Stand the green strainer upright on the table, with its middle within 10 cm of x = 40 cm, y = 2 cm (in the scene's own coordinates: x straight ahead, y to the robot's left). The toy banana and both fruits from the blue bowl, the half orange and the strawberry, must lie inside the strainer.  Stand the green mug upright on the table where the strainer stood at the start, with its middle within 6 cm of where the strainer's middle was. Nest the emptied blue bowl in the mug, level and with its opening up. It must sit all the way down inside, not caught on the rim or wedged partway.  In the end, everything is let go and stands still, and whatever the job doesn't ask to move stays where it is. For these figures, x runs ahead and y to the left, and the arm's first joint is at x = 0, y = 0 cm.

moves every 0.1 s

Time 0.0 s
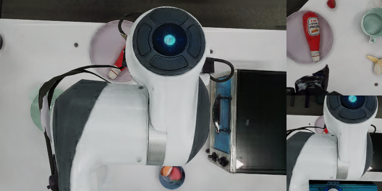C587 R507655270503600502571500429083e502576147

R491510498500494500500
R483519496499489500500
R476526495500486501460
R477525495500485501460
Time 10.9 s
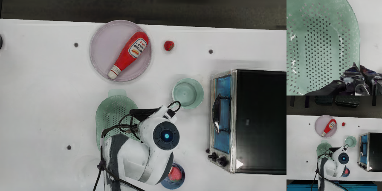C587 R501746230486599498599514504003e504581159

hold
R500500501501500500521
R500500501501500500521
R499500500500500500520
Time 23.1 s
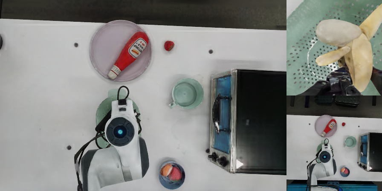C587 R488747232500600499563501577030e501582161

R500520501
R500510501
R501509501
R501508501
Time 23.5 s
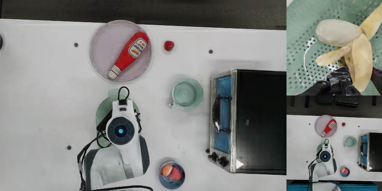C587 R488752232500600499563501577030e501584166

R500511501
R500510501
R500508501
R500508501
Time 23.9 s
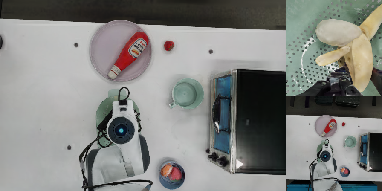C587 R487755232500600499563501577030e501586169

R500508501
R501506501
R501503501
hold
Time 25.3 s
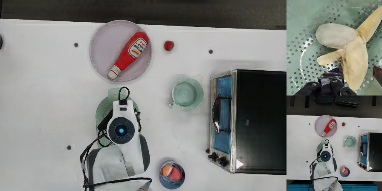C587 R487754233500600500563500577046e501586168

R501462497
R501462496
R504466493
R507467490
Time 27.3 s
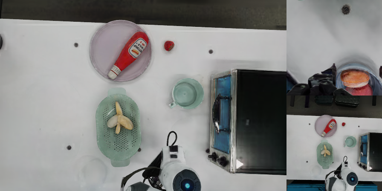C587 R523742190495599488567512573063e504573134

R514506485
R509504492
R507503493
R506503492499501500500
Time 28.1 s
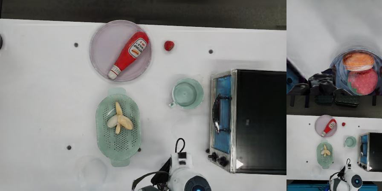C587 R529745183494599486568514572063e507574135

R506503494
R505503494
R503501496
R502501498
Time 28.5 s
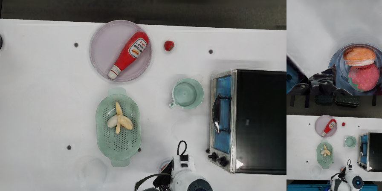C587 R530745181494599486568514572063e507574135

hold
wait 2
R501509500499500501500
R501516501
R501515502
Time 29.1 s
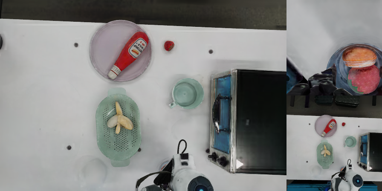C587 R530749181493599485568516572063e510575140

R500511502500499500500
R499509500
R499512499
R499508500
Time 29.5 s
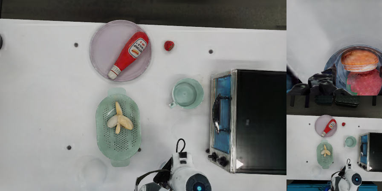C587 R530754181493599485567516572063e512577147

R499504501
R499504501
R499507500
R499509500
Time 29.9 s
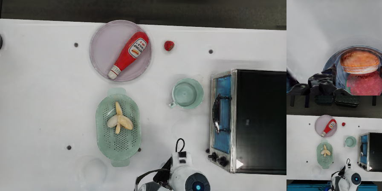C587 R530756181493599485567516572063e514578149

R499506501
R499503501
hold
R499501501501500500460
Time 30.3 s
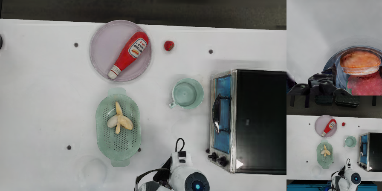C587 R530757181493599485567515572062e514579151

R499501500501500500460
R498501500500500500460
R498501499500500500460
R499500500500500500460
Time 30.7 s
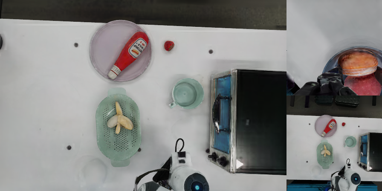C587 R530757181493599486567515572047e514579151

R499500500500500500460
R499500500500500500460
R499487500
R499474500
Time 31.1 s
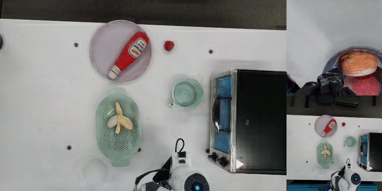C587 R530755182494599486567515573047e513578148

R499463499
R499463498
R498465499
R497465500
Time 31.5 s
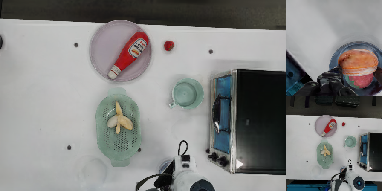C587 R530740182494599486567514573047e505573129

R491466504500499500490
R486469508500497500490
R479477514500496499490
R476483518501495499490
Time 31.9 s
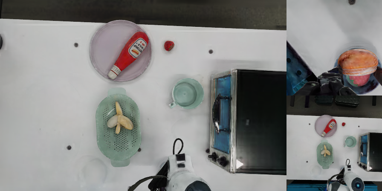C587 R525729186495599487564513576047e499573116

R473492520501494500490
R472496521501494500490
R472499522501494500490
R471501523501494499490
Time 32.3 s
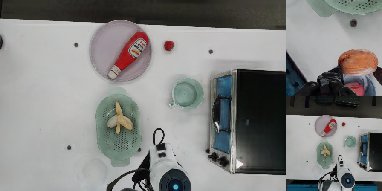C587 R514727195497599488556511582047e499573118

R472501522501495499490
R473501522501495499490
R473500522502494500490
R473501522502494500490
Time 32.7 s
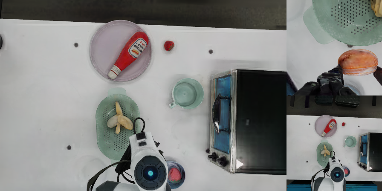C587 R503728205499600491548509587047e499573125

R483500513501497500490
R485501511500497499490
R485500512500496499490
R481500514501496499490
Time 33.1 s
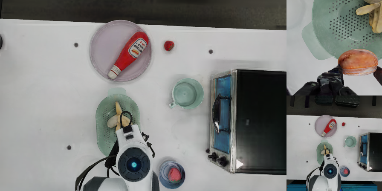C587 R496728210501600492543507590047e498573129

R489500508
R495500505500499500490
R493500506500498500490
R490500507
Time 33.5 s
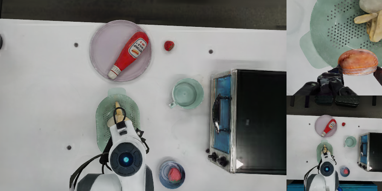C587 R493728213501600492541507591047e498573132

R492500505500498500490
R494500504
R494500504
R493500505500499500490
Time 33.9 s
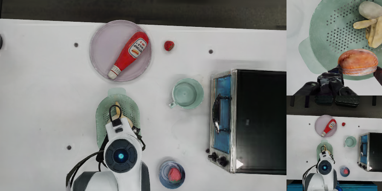C587 R491728215501600492540507592047e498573134

R493500505501498499490
R496500502
hold
hold
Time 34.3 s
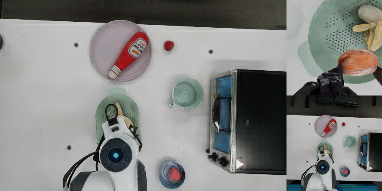C587 R489728216502600493538506592047e498574136

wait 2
R499513499
R499526499
R498538499
R498538500
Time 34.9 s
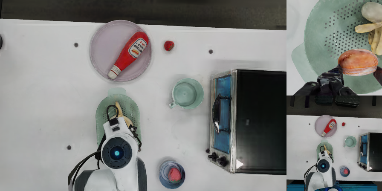C587 R489739215502600493538506592047e498575144

R498532500501500500490
R499527500
R500522500
R500512501
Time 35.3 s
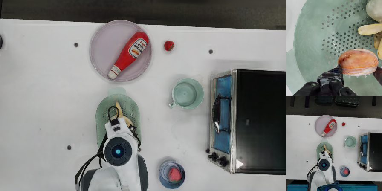C587 R488749215502600494538505592047e500579155

R499510501
R499509501
R499513499
R500511501
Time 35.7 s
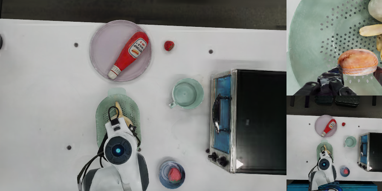C587 R488753214502600494538505592047e500581159

R500508501
R500507501
R499508500501500500490
R499507500
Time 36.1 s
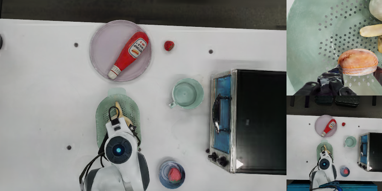C587 R488756215502600494538504592047e500582162

R499504500
hold
R500500501500500500514
R500500500500500500511
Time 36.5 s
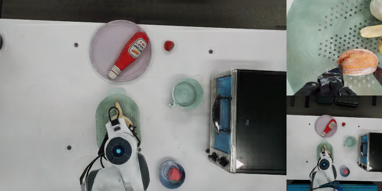C587 R488756215502600495538504592049e500583163

R500500500500500500511
R500500500500500500506
hold
hold
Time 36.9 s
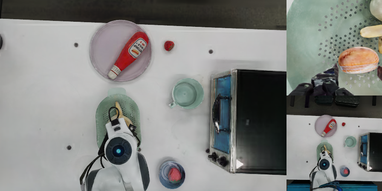C587 R488756215502600495538504592058e500583163

hold
hold
hold
hold
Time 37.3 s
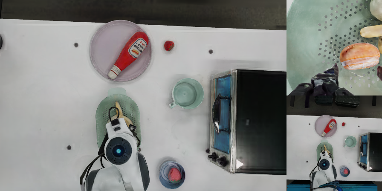C587 R488756215502600495538504592058e500583163

hold
hold
hold
R500488501
R500475501
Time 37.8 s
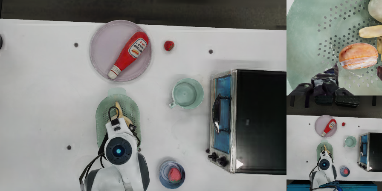C587 R488754215502600495538504592058e500582160

R500465500
R500465499
R504469496499503500500
R508469494498506500500
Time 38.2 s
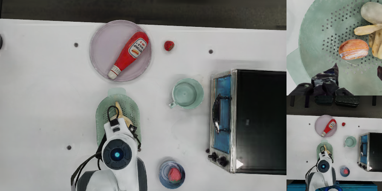C587 R489740215502600495541504591058e499576146

R516475487498511500500
R520482482498515500500
R526495478498517500509
R526502478498518499509
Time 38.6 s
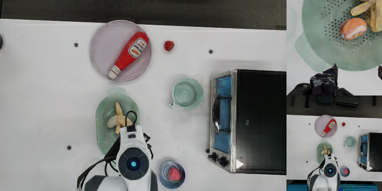C587 R497734208500600492561507579064e499573135

R525506479498518499506
R525507480499517499500
R526507479499517500500
R526507479499517500500
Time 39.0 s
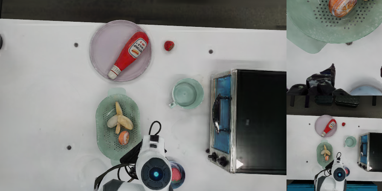C587 R508737199498599490579508561066e500573132

R525507480498517499500
R525507480498518499500
R526507479498518499500
R527507479499517499500
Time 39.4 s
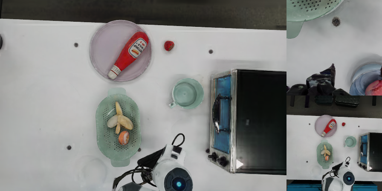C587 R518740191495599488592509537066e502573132

R525507479499517499500
R525507480498517499500
R524507481498516499500
R521506485498513499500
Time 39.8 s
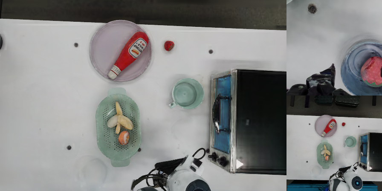C587 R527743183493599487599509514066e505573132

R516505487499510500500
R509503493499505500500
R508503494499505500500
R507503494499505499500
